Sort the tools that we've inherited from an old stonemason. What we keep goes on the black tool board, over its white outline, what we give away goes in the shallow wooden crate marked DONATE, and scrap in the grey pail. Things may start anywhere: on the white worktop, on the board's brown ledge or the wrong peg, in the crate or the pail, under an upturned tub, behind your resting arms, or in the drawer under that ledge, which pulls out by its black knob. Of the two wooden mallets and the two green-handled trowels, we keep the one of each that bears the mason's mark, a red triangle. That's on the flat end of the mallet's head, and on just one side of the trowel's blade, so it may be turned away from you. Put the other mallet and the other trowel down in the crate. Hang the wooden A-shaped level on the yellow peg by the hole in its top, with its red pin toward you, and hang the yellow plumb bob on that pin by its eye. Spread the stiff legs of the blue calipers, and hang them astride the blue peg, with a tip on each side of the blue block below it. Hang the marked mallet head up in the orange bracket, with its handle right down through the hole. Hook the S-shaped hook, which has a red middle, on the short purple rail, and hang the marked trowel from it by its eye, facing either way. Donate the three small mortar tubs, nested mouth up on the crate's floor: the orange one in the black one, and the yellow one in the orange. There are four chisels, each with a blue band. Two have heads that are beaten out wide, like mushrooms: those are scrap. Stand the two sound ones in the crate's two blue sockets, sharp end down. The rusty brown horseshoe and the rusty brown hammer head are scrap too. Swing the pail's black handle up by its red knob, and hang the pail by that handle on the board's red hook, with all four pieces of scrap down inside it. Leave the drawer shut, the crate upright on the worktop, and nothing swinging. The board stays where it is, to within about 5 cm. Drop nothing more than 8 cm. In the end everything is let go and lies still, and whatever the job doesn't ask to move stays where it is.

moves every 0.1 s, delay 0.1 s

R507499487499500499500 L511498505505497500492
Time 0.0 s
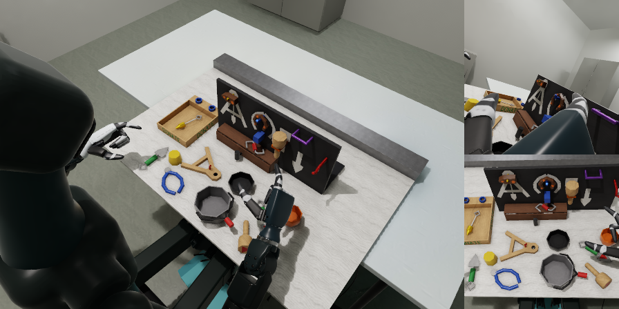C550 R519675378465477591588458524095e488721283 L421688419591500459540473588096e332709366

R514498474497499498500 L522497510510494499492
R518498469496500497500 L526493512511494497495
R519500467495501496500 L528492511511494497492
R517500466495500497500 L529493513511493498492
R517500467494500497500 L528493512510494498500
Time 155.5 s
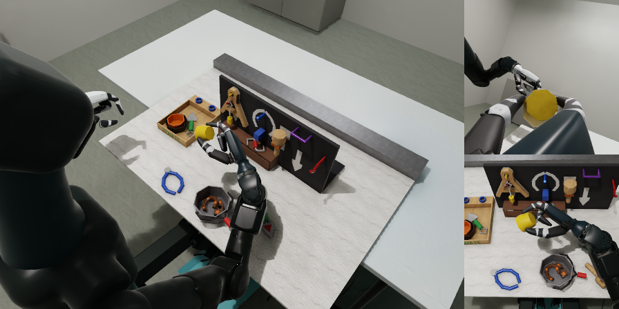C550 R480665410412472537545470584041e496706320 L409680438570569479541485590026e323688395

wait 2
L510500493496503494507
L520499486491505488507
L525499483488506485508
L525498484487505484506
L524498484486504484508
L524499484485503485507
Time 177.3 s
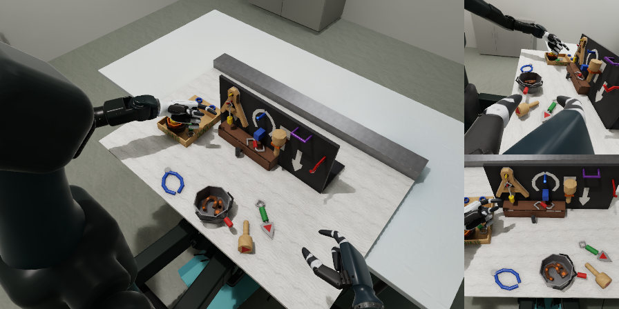C550 R546669329436528572572487569049e520676241 L481688450586478453550556566069e373679427

L527493477470498487500e520518491
L526494477469499488500e520514492
L526494478470499490500
L527491478470500490500
L527490478470501489500
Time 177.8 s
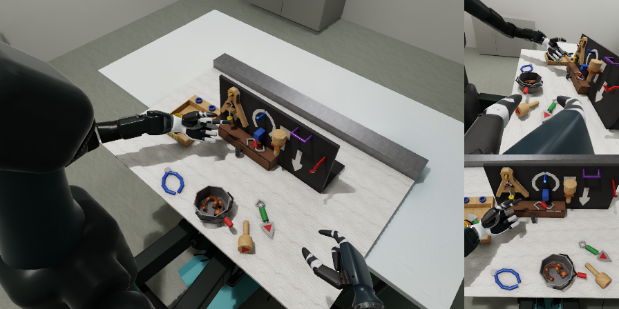C550 R546669329436528572572487569049e520676241 L493685440579443478561572534069e383688422

L526492478469501490500
L525493479468501491500e524512487
L525492479468502491500e524509488
L525493479470503492500
L526490479470504492500
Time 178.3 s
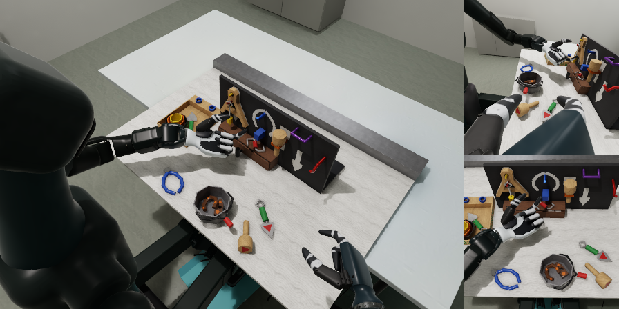C550 R546669329436528572572487569049e520676241 L504682430569429513572569492069e394696414

L526489480469504492500
L526490482468505493500
L525490482468505493500
L525490483469505493500
L525491484469505494500
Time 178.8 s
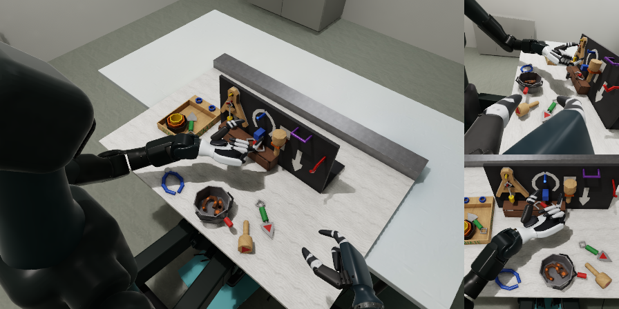C550 R546669329436528572572487569049e520676241 L516678422564438546576546454069e407701404

L525493487469505495500
L525493488468506495500
L522495492470505496500
L520497495473504497500
L518503503482502498500
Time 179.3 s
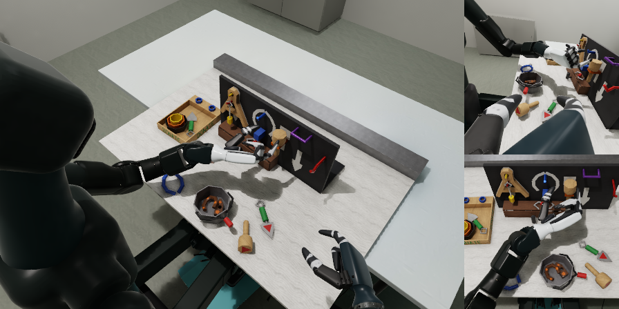C550 R546669329436528572572487569049e520676241 L526677417566465566573510432069e419702394

L518509509491501499500e523491487
L511506508496500500500e516494491
L505500504497500499500
L502495500
L501495501
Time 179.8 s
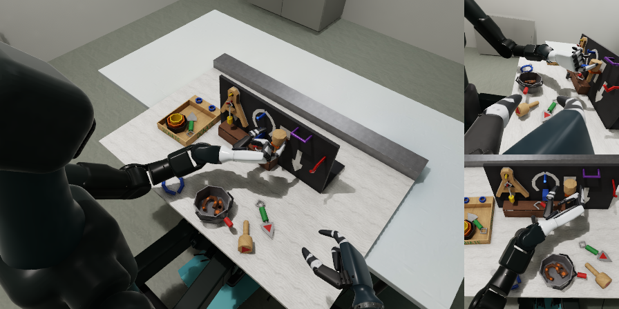C550 R546669329436528572572487569049e520676241 L532681419567473569572501431069e425700390

L500496501
L500495501
L500496501
L500497501
hold
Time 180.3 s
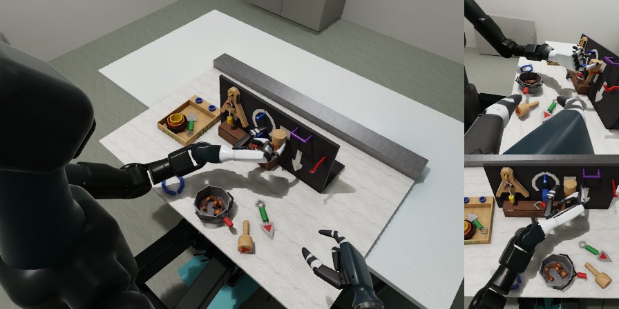C550 R546669329436528572572487569049e520676241 L532680419567473569572500430069e426699390

hold
hold
L503504504
L507508508
L509510511
L508508510
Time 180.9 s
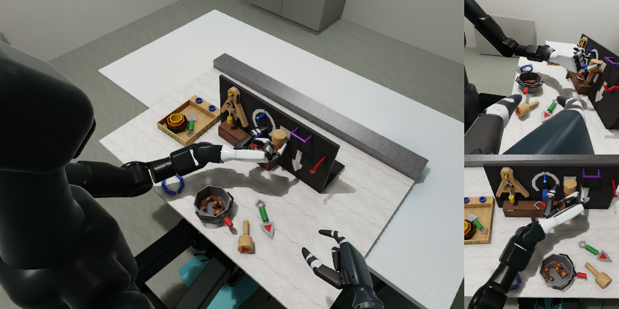C550 R546669329436528572572487569049e520676241 L533682421567472569572500430069e427698391

L506504507
L504503505e507495497
L502501502e505498496
hold
L501502498500500501460
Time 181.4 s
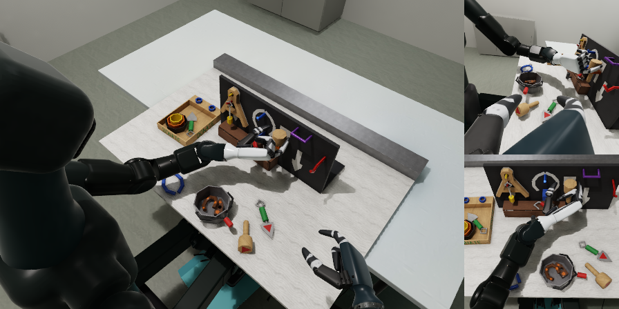C550 R546669329436528572572487569049e520676241 L535683424566472570572499431069e430695392

L501502499500500501460
L501502499500500501460
L500502499500500501463
L500502500500500501462
L500502500500500501462
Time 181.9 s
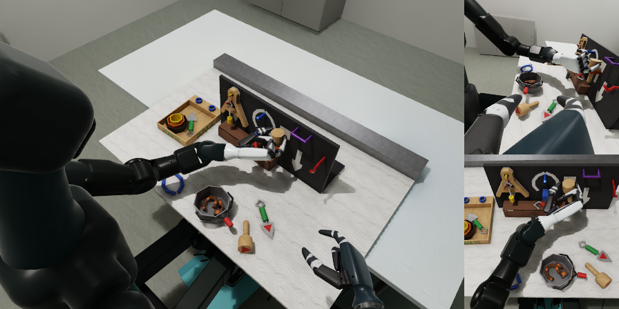C550 R546669329436528572572487569049e520676241 L535683424566472569572499431041e430695391

L500495500
L500489500
L500485500
L499481500
L499480500
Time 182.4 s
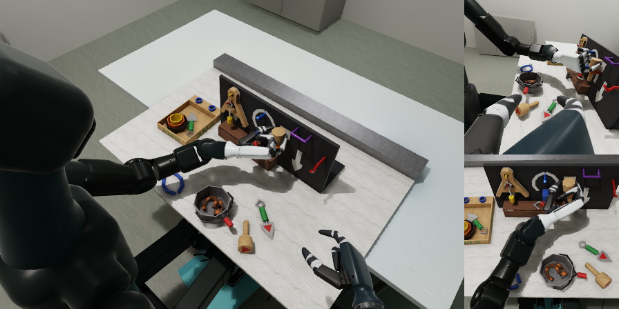C550 R546669329436528572572487569049e520676241 L536681424567475570572502431041e430695391

L499478500
L499477499
L500476499501501497490e505498496
L500476498501501497490e506497495
L500476498
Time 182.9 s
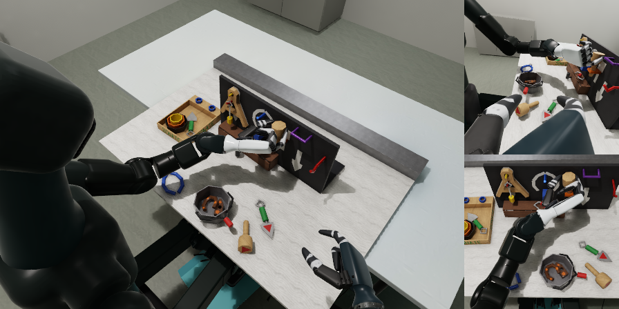C550 R546669329436528572572487569049e520676241 L535675424567475570572502431041e431694391

L500475497
L501475497
L501481496
L501487497
L500493498
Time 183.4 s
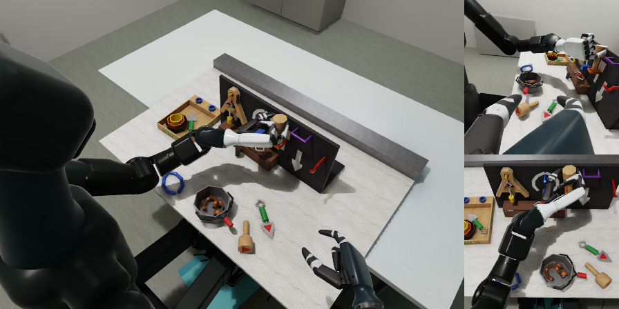C550 R546669329436528572572487569049e520676241 L535668424567474570573501431041e432693391

L500495499
L500496499
L500495499
L500496500
L500497500
hold
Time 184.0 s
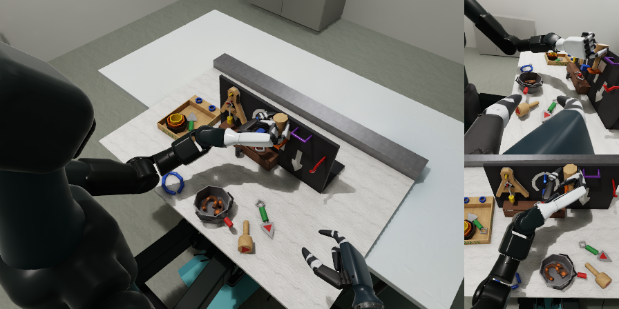C550 R546669329436528572572487569049e520676241 L535667424567473569572501431041e432693392

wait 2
L490499500510499507490
L481499501520498515490
L472502504525495519490
L468508507525492520490
L470509506526492518490
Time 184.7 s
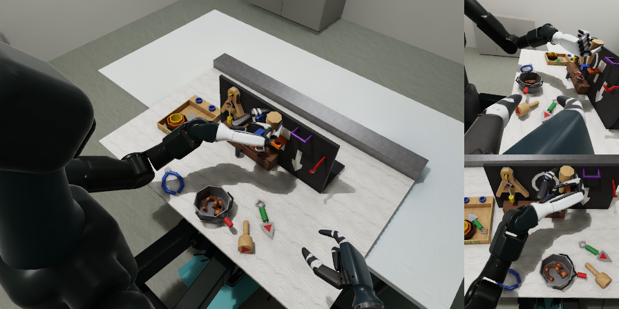C550 R546669329436528572572487569049e520676241 L529665423570469564571531437041e427694396

L474507505527492516490
L477508509528493514490e483502514
L480507510529494513490e484500512
L482508511528494512490
L484507511529495512490
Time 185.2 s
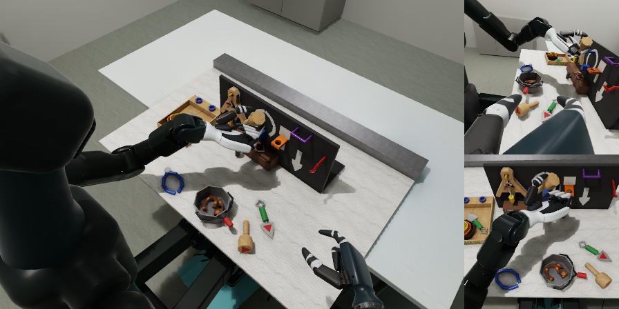C550 R546669329436528572572487569049e520676241 L519667426571457556565571472041e419694404

L485507511530496512490
L486506512530497513490
L486505512530497513490
L487502513531498512490e485491515
L487502512530498512490e485491515
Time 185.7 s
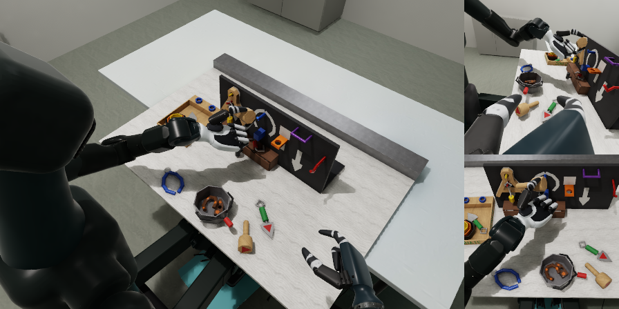C550 R546669329436528572572487569049e520676241 L512670430578449536549586517041e411690412

L487504512529498513490
L488504512530498513490
L488503513530498513490
L487503513530498513490
L487503513530498514490
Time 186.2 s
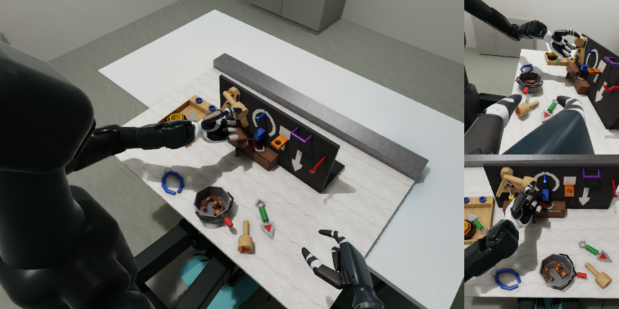C550 R546669329436528572572487569050e520676241 L507672435588454512530574560041e405685419

L487503514530498514490
L487502514529497513490e488491509
L487502514529496513490e489493507
L486504513529496513490
L486506514529496513490
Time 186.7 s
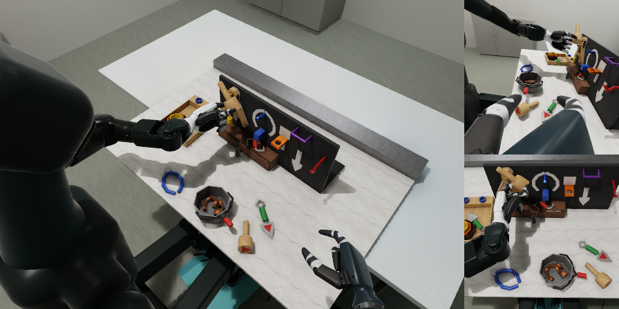C550 R546669329436528572572487569050e520676241 L502673440596473497514539591041e399679424

L485504515529496513490
L485504516530496512490
L484504517530495512490
L483506518530495512490e486499503
L483506518531496511490e485502502
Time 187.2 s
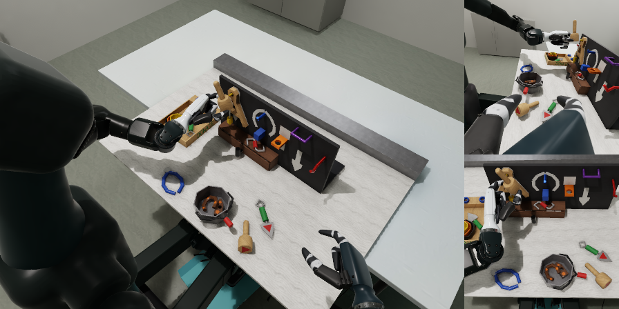C550 R546669329436528572572487569050e520676241 L495675446600495494505489599041e394674428

L488508513517497507490
L492510509504498504490
L497505503
L499503501
L499503502
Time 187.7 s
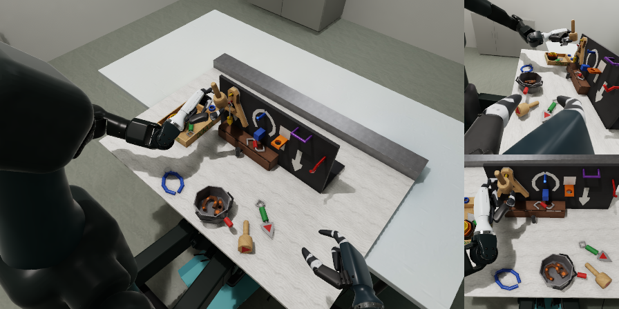C550 R546669329436528572572487569050e520676241 L492676450600504498503469595041e391674429

L499502501
L499502501
hold
hold
hold
hold
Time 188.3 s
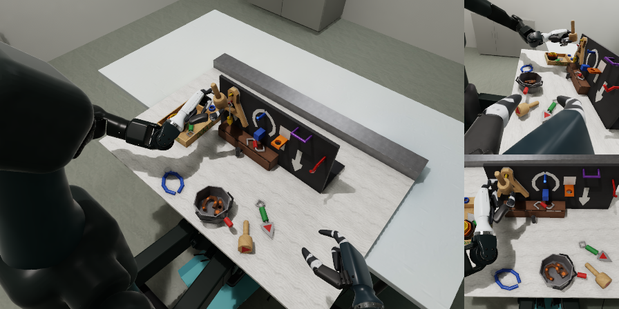C550 R546669329436528572572487569050e520676241 L492677450600504498504470595041e390674429

L494502506512499504490
L488504511524499508490
L485507517530499512490
L485507519530499512490e484500502
L487505519530500513490e484502501
L486508520527500513490
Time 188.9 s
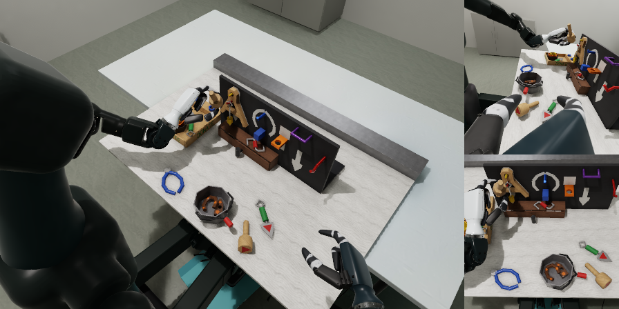C550 R546669329436528572572487569050e520676241 L487678455598519502512433573041e386672430

L485512521527501514490
L487511521528502515490
L490507521527503516490e491491503
L492505521527504517490e492492503
L490506523524504517490
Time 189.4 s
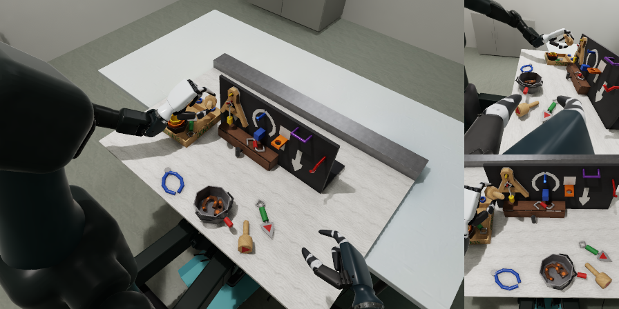C550 R546669329436528572572487569050e520676241 L481684463591541511536413533041e382668432

L489509524524504519490
L492506522524506520490
L494504522524507521490
L495504522522507522490
L495503522521506523490e511479504
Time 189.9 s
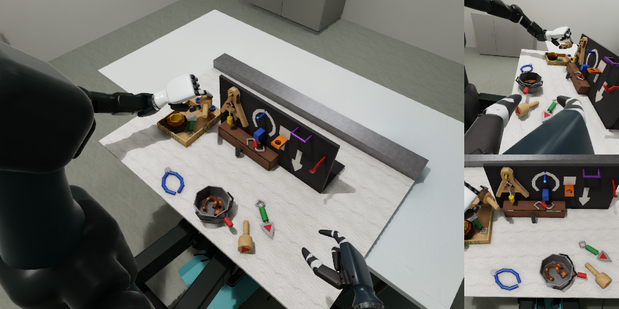C550 R546669329436528572572487569050e520676241 L477691472574564522566426494041e383660434

L496503522520506524490e514479503
L496503522518505523490
L498503520518505524490
L501506515517506526490
L504506511514506524490
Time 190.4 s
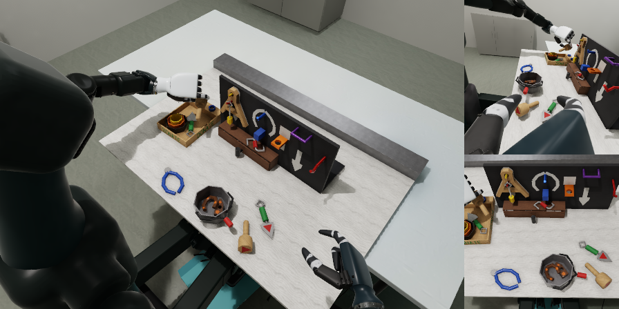C550 R546669329436528572572487569050e520676241 L472698482543581539589467469041e389651435

L504505510513504523490
L505509506510503516490
L507511502506503509490
L505520500502502504490
L504527498
